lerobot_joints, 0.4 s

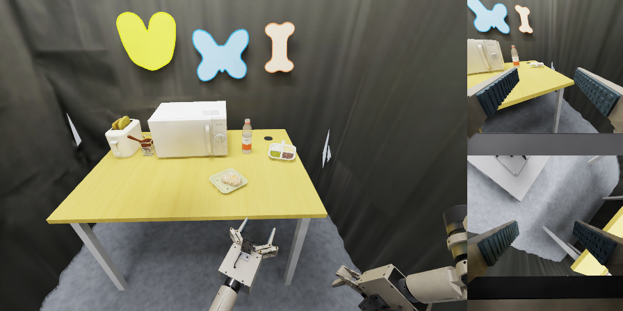R joints 31 98 83 118 -57 -26 -67, 289 -275 91, 26 22 -94, 72 60 34, 76. L joints -83 -114 163 -68 102 48 -89, 454 -68 174, 90 -44 -2, -44 -90 0, 76. Base. Head 0 34. Camera 71 3 684, 83 1 -56, 0 -100 -2
{"right_j1.pos": 31.0, "right_j2.pos": 98.4, "right_j3.pos": 83.3, "right_j4.pos": 118.4, "right_j5.pos": -57.2, "right_j6.pos": -25.6, "right_j7.pos": -66.7, "right_grip.pos": 100, "left_j1.pos": -83.2, "left_j2.pos": -114.5, "left_j3.pos": 162.8, "left_j4.pos": -68.3, "left_j5.pos": 102.0, "left_j6.pos": 47.7, "left_j7.pos": -89.0, "left_grip.pos": 100, "forward.pos": 0.0, "left.pos": 0.0, "turn_left.pos": 0.0, "pan.pos": 0.0, "tilt.pos": 33.6}

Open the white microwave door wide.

{"right_j1.pos": 31.0, "right_j2.pos": 98.4, "right_j3.pos": 83.3, "right_j4.pos": 118.4, "right_j5.pos": -57.2, "right_j6.pos": -25.6, "right_j7.pos": -66.7, "right_grip.pos": 100, "left_j1.pos": -83.2, "left_j2.pos": -114.5, "left_j3.pos": 162.8, "left_j4.pos": -68.3, "left_j5.pos": 102.0, "left_j6.pos": 47.7, "left_j7.pos": -89.0, "left_grip.pos": 100, "forward.pos": 17.3, "left.pos": 10.4, "turn_left.pos": -0.1, "pan.pos": 0.0, "tilt.pos": 33.7}
